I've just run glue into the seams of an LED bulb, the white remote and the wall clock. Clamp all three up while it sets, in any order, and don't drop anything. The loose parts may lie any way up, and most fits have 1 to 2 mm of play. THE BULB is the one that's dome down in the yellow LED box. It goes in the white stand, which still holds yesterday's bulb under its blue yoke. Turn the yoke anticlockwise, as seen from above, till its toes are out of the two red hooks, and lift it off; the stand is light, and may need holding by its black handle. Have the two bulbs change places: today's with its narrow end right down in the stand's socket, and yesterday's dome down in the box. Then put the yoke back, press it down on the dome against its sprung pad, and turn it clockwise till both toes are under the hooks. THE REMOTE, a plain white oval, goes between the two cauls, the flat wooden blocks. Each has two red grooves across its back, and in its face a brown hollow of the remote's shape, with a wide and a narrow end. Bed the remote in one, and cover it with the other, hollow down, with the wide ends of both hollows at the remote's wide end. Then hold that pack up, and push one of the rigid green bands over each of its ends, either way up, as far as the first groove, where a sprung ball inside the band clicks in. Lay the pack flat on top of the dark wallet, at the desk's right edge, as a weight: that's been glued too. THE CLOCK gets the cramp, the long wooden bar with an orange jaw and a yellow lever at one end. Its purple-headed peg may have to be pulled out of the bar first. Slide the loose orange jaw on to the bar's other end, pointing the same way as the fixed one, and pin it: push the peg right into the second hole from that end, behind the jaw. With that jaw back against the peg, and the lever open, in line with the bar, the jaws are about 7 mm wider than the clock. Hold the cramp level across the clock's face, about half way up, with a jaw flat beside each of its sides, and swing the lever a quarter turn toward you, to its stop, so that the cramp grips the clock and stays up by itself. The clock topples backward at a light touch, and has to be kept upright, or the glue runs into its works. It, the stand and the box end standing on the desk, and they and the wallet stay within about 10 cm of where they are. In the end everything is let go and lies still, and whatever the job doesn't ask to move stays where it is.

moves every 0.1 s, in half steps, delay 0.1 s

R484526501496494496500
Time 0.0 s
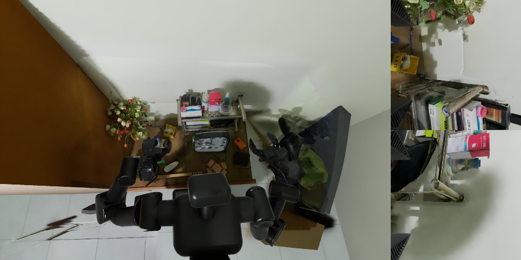C571 R586752331469526591595499533103e588772201 L446754324506557582600500492104e393756227

R468552502493490491500
R442590492485482487495
R427612485479476485500e565446458
R418624468475474484489e571440463
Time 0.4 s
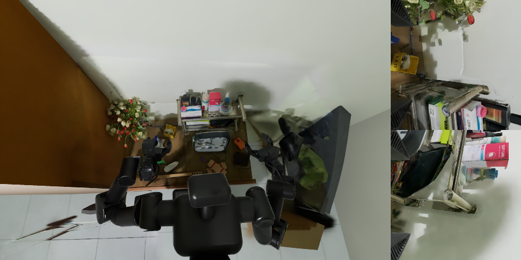C571 R576767331462536585590493543101e593767196 L446754324506557582600500492104e393756227

R419628454475474484491
R420620440475476486488
R423614431475476486491
R425604421475476488489
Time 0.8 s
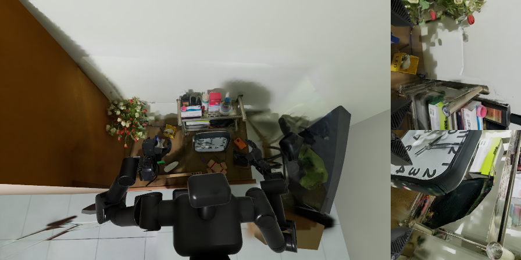C571 R561790320455554571581491559087e603758192 L446754324506557582600500492104e393756227

R428602413475478488492
R432598407477480488494
R433594401477480490500
R439584402479482491500
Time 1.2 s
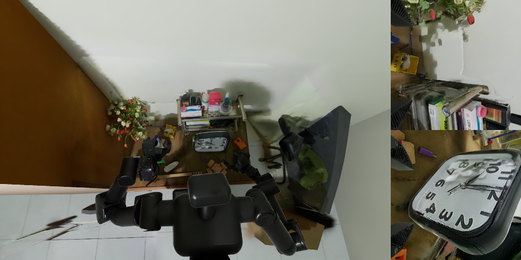C571 R548810303451568554571495571079e609752191 L446754324506557582600500492104e393756227

R444576404479484491500
R457556425484488495500
R468538446490492497500
R486520473494496498500
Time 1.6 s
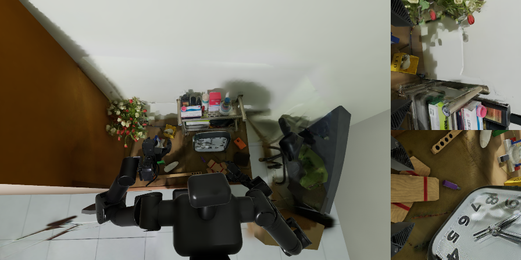C571 R540822289451576543564499576079e612750192 L446754324506557582600500492104e393756227

R495508488
hold
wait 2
R496518502
R494534504
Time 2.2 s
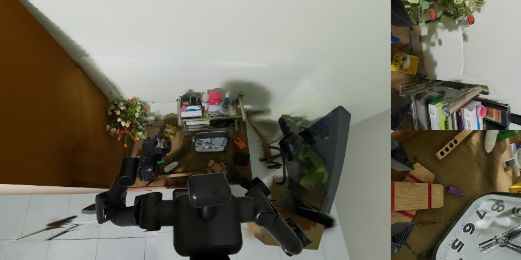C571 R539824287450577541564500577079e613750192 L446754324506557582600500492104e393756227

R491544507
R489544509
R489538509
R491532509
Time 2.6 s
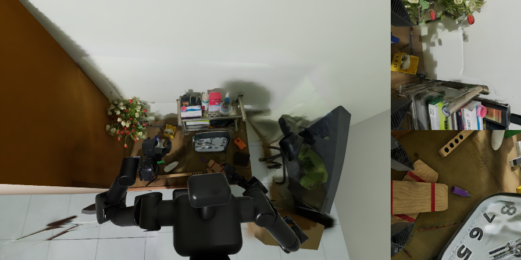C571 R537832288451577541564500577079e611753195 L446754324506557582600500492104e393756227

R495516508
R498504504
R500500502500502500460
R500500502500502500460
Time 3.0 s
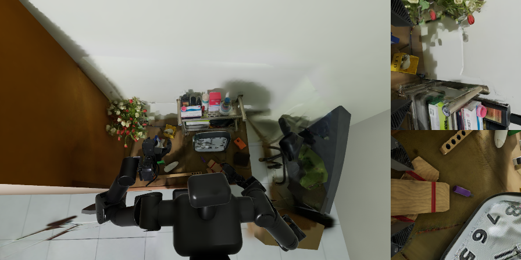C571 R536835289451577541564500577071e610755196 L446754324506557582600500492104e393756227

R500500502500500500460
R500502500500500500460
R502502500500500500460
R502502498500500500460
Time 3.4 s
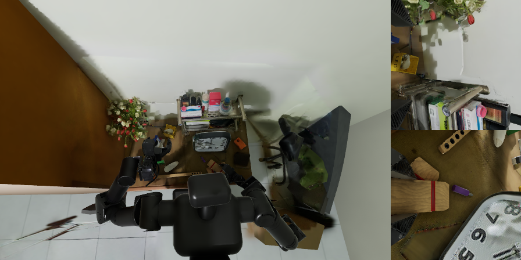C571 R536834289451576541564500577054e610755196 L446754324506557582600500492104e393756227

hold
hold
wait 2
R500474500 L514522495491504491500
R500448500 L527544490483508483500
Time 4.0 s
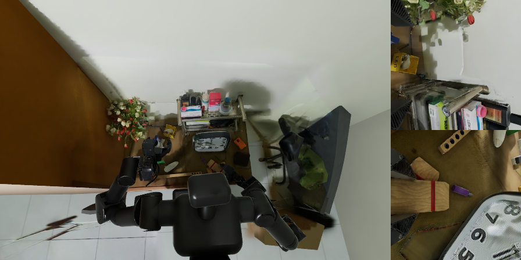C571 R537834289451577541564500577054e610754193 L448755324508559580600498491104e394756226

R490430505515514519490 L548574479470512470500
R484434505528528536490 L562594468461514459500e508508474
R487458485525532548490 L571596459457514455491e512510471
R485466483524530556490 L572592449455514453491
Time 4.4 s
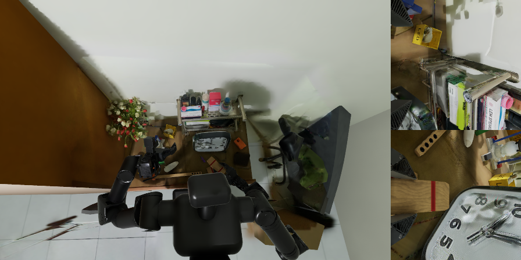C571 R532819290442556560574505567054e604749183 L460771318533571562594469485103e396759223

R485468489516526561490 L576578445457512449486
R475464490510518567490 L574568445457510449490
R468458500501510568490 L574554445459508447488
R462456501493504570490 L572544447459504447491
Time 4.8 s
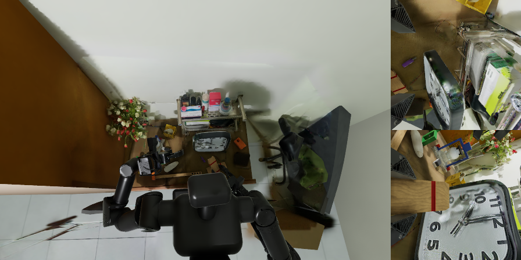C571 R528811288433521571573538557054e595749177 L476784307564567537574433492088e401763217

R458452505482498565490 L568532446459500447491
R456454503472494562490e517514521 L564524448462500445494
R454452503466492558490e527508520 L553516457465498450500
R452456501460490555490 L544512467465494454500
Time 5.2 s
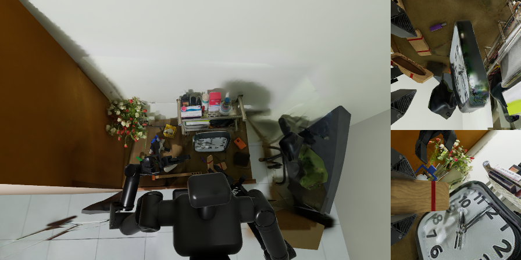C571 R520804288427503568545578544054e595752179 L489788297587545522543411513079e407768212

R456456501456490553490 L532508476474496464500
R458458503453492549490 L521508481482496475500
R458460503451492547490 L511502491491498487500
R458460503451494547490 L504502494
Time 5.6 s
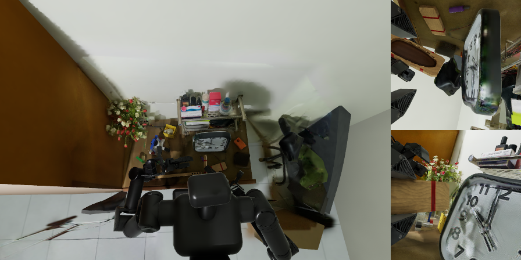C571 R511797288423499564508599512054e597754182 L494789294593530519525407527079e411770209

R460464503453496543490e484514503
R460466501455496541490e478514499
R472472506466498530490
R478478504477500520490
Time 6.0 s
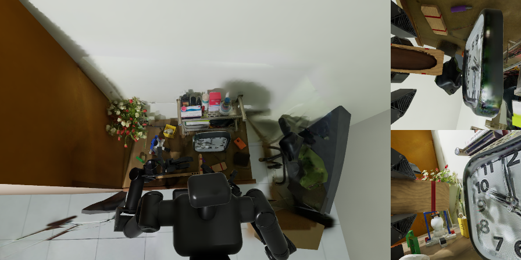C571 R504792288422499563481596478054e596755183 L494789294593530519525407527079e412770209

R488484503489500511490
R494490502
R500494504
R500496504
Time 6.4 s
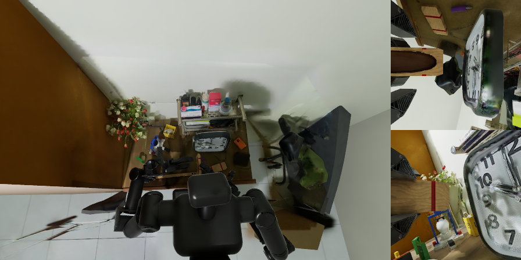C571 R502790288422498563476593473054e595756183 L494789294593530519525407527079e412770209

R500496502
R500496502
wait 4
L522508505
L543516509
L551514511
L547512511
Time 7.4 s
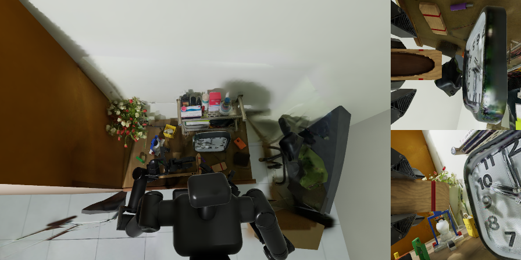C571 R502790288422498563476593473054e595756183 L500792295593530519525407527079e415772210

L528506508
L510500505
L500502504500498500460
L500502502500498500460
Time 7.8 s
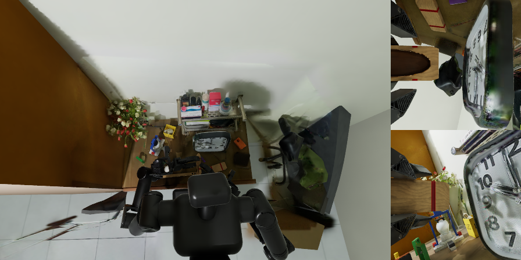C571 R502790288422498563476593473054e595756183 L504792295594530519524407526071e418774211

L500500502500498500460
L498500502500500500460
L498500500500500500460
L500502500500500500460
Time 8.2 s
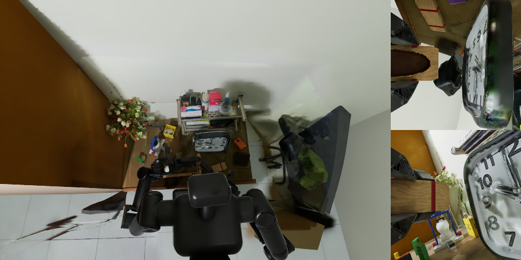C571 R502790288422498563476593473054e595756183 L504792295594530519524407527054e419774211

hold
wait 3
R500500500500500500522
R500500500500500500522
R500500500500500500519
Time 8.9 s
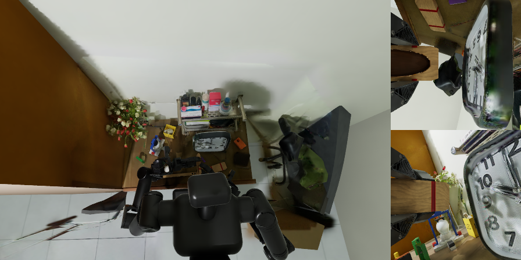C571 R502790288422498563476593473066e595756183 L504793296593530519524407527054e419774211

R500500500500500500508
hold
hold
hold
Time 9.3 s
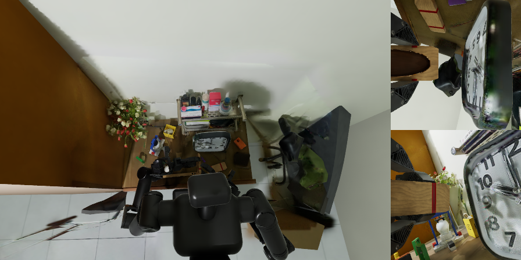C571 R502790288422498563476593473074e596755183 L504793296594530519524407527054e419774211

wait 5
R521502483
R540502467
R548516465515490493500
R546524473531478486500
R540536495545470481500
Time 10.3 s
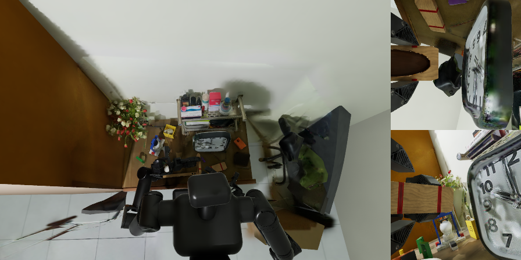C571 R510791282418493556481597483074e603753186 L504793296594530519524407527054e419774211

R530534508552466479500
R527534516554464478500
R525532516556464478500
R525532516556464478500
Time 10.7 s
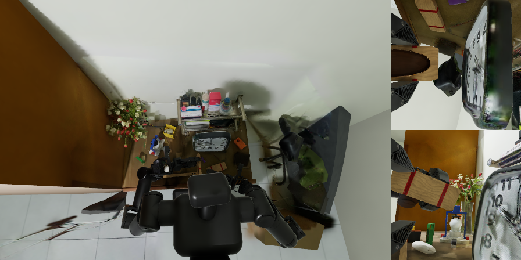C571 R516798282405490529495598519074e612758202 L504793296594530519524407527054e419774211

R523530516554464480500
R523530516554464478500e515514573
R523530516554464478500e511510567
R523530516552464475500
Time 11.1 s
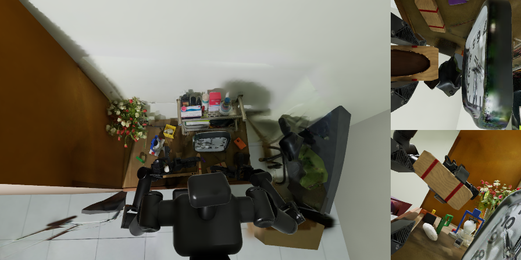C571 R521805283400500499500583555074e617760218 L504793296594530519524407527054e419774211

R523532514552464473500
R523530514552464473500
R523530514550464471500
R523528512548464469500
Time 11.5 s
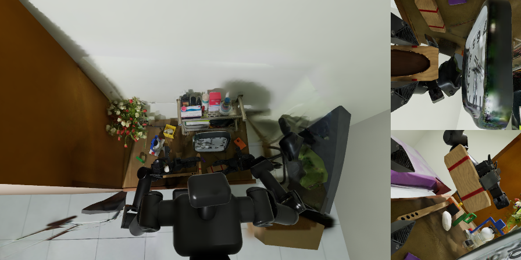C571 R526812285406525478496558582074e620759229 L504793296594530519524407527054e419774211

R523528512548464469500
R523528512548464467500
R523528510546466465500
R523528512547468463500
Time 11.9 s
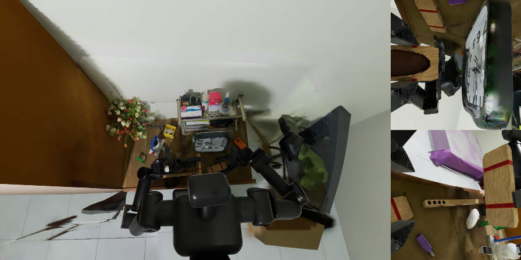C571 R532819287424557470484529594074e624755237 L504793296594530519524407527054e419774211

R523530510547470461500
R521526509543474461500
R518524505539476463500
R510516503528482472500
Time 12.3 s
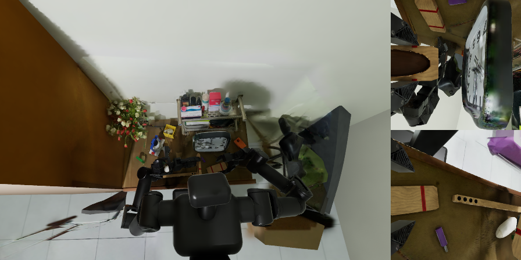C571 R538826290451585480470505595074e626751242 L504793296594530519524407527054e419774211

R504510500519488481500
R504506500509494491500
R498502496
hold
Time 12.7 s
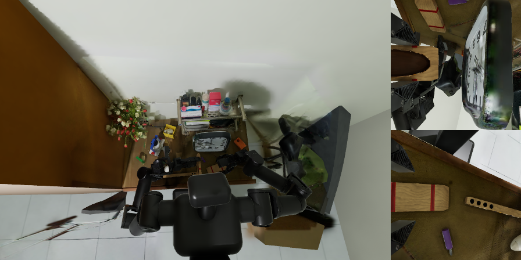C571 R538827290459590485465500594074e626750243 L504793296594530519524407527054e419774211

hold
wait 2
R498526502500504500500
R494552502500506500500
R488558495
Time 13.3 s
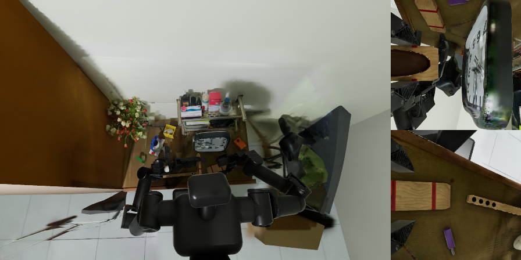C571 R538832291459590486467499595074e625752243 L504793296594530519524407527054e419774211

R487552491
R492530495
R496510498
R498500502502500500460
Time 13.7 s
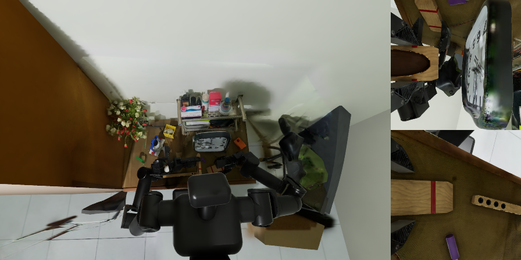C571 R536839289459590485468501595074e623755243 L504793296594530519524407527054e419774211

R498500502502500500460
R500500500500500502460
R500500500500500500460
R500500500500500500460
